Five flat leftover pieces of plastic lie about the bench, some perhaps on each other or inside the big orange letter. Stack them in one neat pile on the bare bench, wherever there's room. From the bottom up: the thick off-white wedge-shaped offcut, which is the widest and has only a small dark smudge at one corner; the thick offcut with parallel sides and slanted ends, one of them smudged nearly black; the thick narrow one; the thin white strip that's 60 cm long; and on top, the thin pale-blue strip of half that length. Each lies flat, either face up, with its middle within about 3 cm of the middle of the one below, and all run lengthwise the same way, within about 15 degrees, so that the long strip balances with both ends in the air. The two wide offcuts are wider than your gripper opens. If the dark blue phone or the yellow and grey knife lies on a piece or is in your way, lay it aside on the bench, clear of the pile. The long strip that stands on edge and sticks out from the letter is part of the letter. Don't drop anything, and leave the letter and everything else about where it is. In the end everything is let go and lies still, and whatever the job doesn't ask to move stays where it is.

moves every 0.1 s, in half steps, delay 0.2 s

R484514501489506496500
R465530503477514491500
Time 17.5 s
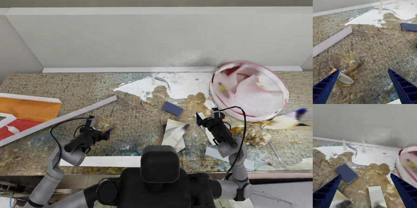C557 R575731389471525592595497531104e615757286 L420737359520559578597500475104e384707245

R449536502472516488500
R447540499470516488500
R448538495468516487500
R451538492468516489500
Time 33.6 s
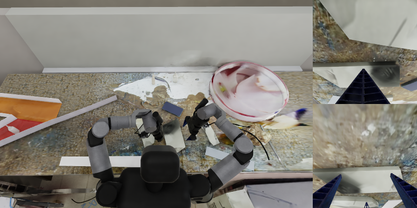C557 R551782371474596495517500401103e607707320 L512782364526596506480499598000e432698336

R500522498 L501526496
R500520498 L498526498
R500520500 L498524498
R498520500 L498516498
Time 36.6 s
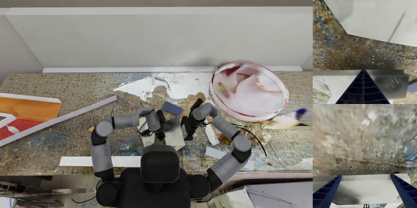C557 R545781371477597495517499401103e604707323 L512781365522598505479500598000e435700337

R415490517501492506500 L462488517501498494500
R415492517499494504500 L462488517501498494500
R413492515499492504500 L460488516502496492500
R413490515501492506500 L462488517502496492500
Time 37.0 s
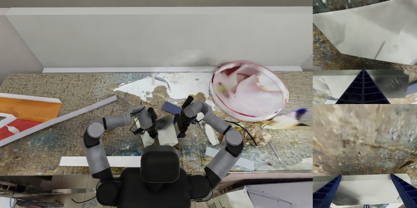C557 R533781375477597495520500402103e595708331 L500781368522598506476500597000e425700334

R415490515501492506500 L462488517501498494500
R413490515499492506500e438518534 L460488516501498494500
R416490513499492504500e436518532 L462490517502496492500
R416490511499494506500 L462490517501496494500
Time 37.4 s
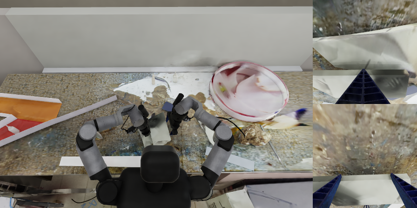C557 R520781380478597494523500403103e585709338 L488781372521597506473500596000e416700331

R431490508499494506500 L477490512501498494500
R444488505501494506500 L490490510501498494500
R453488502501496506500 L498490508501498494500
R453488501501496506500 L499490506501498494500
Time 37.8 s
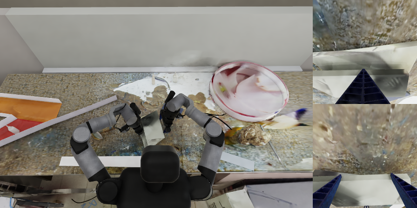C557 R510782383478597493526499403103e574712342 L478781374521597507471499596000e410701328

R455490499499496506500 L501490506499500494500
R455490499499496506500 L501492506499500494500
R457494499501496506500 L503496507502500492500
R457500499501496506500 L503500505502500492500
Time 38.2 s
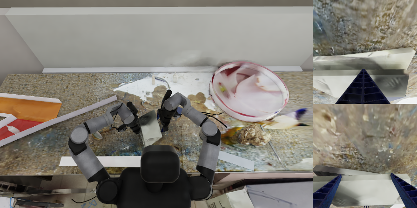C557 R506782384478597493526499404103e569712344 L473781376521597507470500595000e408701326

R464508497499496506500 L509506504501500494500
R470512496499496504500 L516510503
R476508495 L522506504503502495500
R477502493501498506500 L522502502503502495500
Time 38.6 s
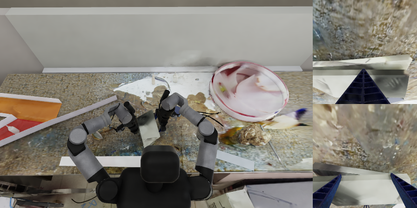C557 R502784385478597493527499404103e566714344 L470783376522597507468500595000e406702326

R488498498501498506500 L513498499501502494500
R498494500499498506500 L503494496501502494500
R511480504 L488480491
R529470510 L476470489
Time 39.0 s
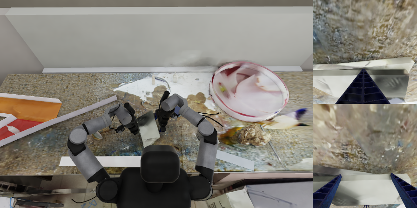C557 R502786385478597493527500404103e566715345 L470785376522597507469500595000e406703326

R524446511 L481446492
R505424505 L497426495
R495446503 L506446501
R499482504 L502480502
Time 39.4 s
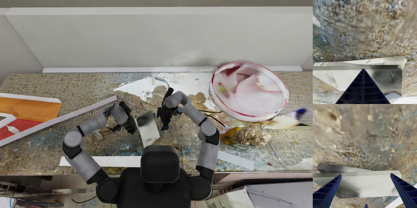C557 R506780386476597492528499404103e568713344 L466779374524597507469500595000e402701322

hold
hold
hold
hold
hold
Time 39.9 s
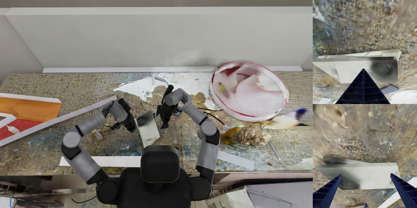C557 R505773386475597492528500404103e567709344 L467773375524597508469499595000e402699321

hold
hold
R523500499503486496500 L484504480500502502514
R545504499503474495500 L467508463499506504509
R559506502504470493500 L455512450498508508513
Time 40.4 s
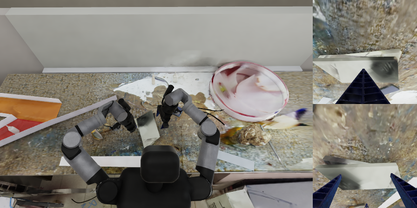C557 R506773386476597492530500405103e568709343 L466772374524597508469500595002e402699320

R563506501504468491500 L452516447498508510507
R565504501504466491500 L452516447498510508514
R565506501504466493500 L452514447498510508510
R566506499506466493500 L450516447498508508515
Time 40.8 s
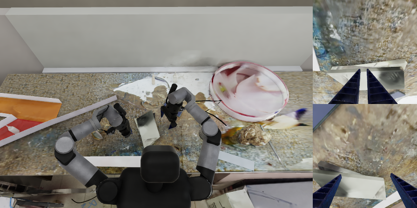C557 R518774386484598490552500415103e570709343 L458774365521598506474500597017e395698313

R566506499506466493500 L452516447498508508510
R564506499506464493495 L452516447498508510515
R566508499506464493495 L452514447498510510510
R566508499507464493500 L452514447498510508514
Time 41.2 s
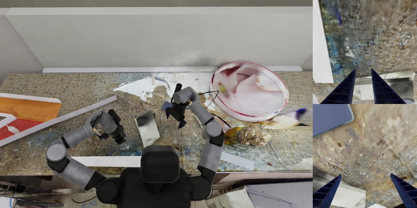C557 R532775386491599491572500431103e574709342 L448776354516599503480500598036e389698304

R564506499507464495500 L452514447498508508510
R562506498507464495500 L452516447498508508515
R564506499509466496500 L452514447498508508510
R564508499509464498500e544486474 L450514445498508510514
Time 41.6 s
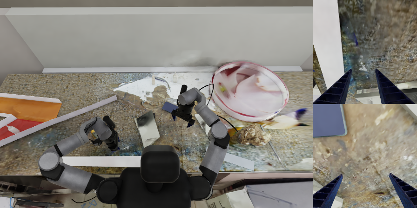C557 R544776386497600494587500450099e580709340 L440778345512599502485500599051e385699296

R564508499509464498500e542486474 L452514447500508510510
R564506499509466496500 L457514452500508508512
R562506498509464498500 L464512458499508506508
R562508498508464500495 L474510468499504504507
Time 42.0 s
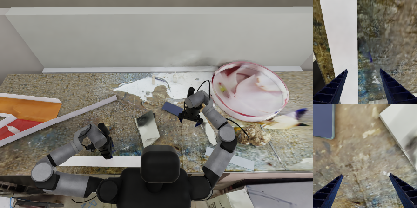C557 R560778387500600501597500477099e590707334 L429781333506600501492500600071e381700284

R562506498510464500495 L480508478499502504500
R562506498510464500500 L481506482499504504505
R562506498510464500500 L481506482
R553506501508470502500 L481506482501502504506
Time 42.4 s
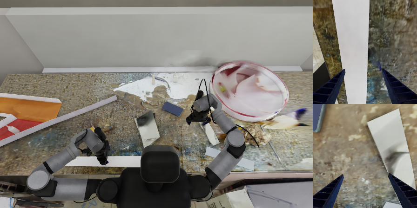C557 R573779386500600508600500504095e599706328 L424782327503600500495500600079e380700276

R545504501506476501500 L481506482
R531502500504482501500 L483506482499504504505
R522502501504486501500 L483506482
R518502502504488503500 L490504488
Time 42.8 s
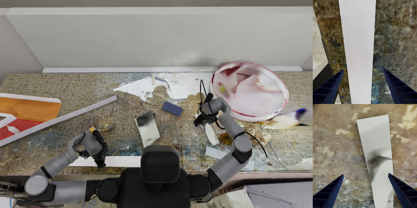C557 R584780386497599512597499525095e606707321 L421783324501600500496500600086e380701272

R518502500504488503500 L495502495
R510500500502494500500
R508500500502494500500
R510500502502492500500
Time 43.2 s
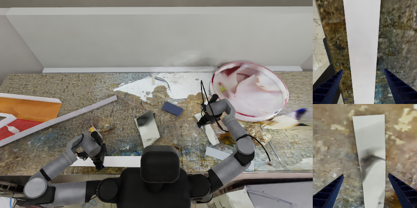C557 R588781386495599514594500533095e608707319 L420783322501600500497500600088e380701270

R512500500502494502500
R504500501
R506500501502496500500
R506500501502494500500
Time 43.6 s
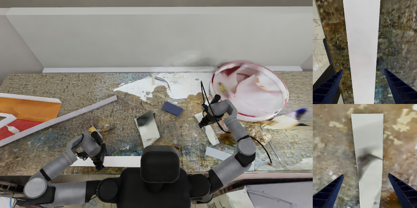C557 R590781386494599515593500537095e609707317 L419783322500600500497500600088e380701270

R508500502502494500500
R508500502502494500500
R506500501
hold
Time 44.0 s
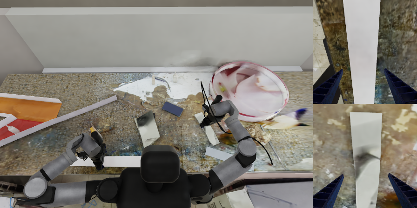C557 R592781386494599515591499541095e610707317 L419783322500600500497500600088e380701269

hold
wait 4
R500510502
R500518502
R500524500
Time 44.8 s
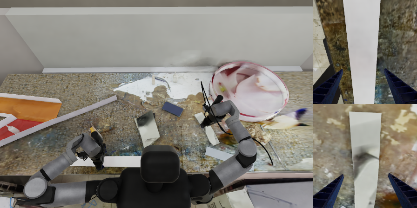C557 R593781387493598516591499541095e610707316 L419783322500600500497500600088e380701269

R500526500
R498526500
R498526500500500500500
R498526500
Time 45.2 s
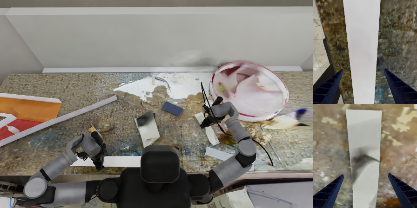C557 R593785387493598516591500541094e610708316 L419783322500600500497500600088e380701269

R498526498
R496516497498500500460
R496506497498500500460
R498502500500500500460
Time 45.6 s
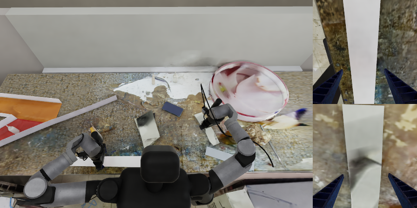C557 R593790387493598517591500541088e610709317 L419783322500600500497500600088e380701269

R500500500500500500460
R500500500500500500460
R500500500500500500460
R500500500500500500460
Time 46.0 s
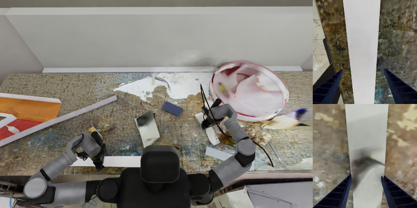C557 R593790387493598516591500540060e610710317 L419783322500600500497500600088e380701269

R500488500
R500474500
R500462502
R500460502
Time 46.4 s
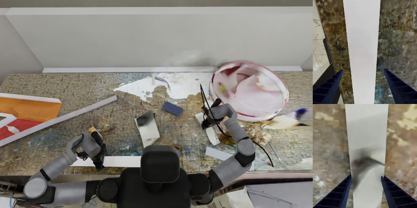C557 R593789387493599516591500541060e610709317 L419783322500600500497500600088e380701269

R500474502
R500490502
hold
hold
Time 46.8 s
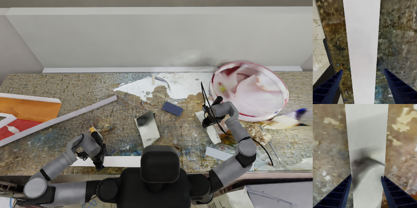C557 R593784387493598516591500541060e610708316 L419783322500600500497500600088e380701269

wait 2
R476496499
R449494498
R429494498
R425494497500500500490
R425494497
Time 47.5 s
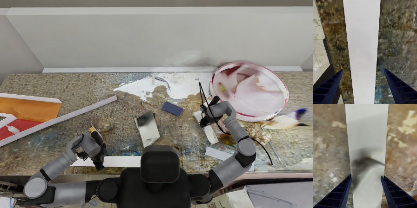C557 R586783386493598516592500539060e609707317 L419783322500600500497500600088e380701269

R425494497
R425494497500500500490
R425494497
R427494497e476512530
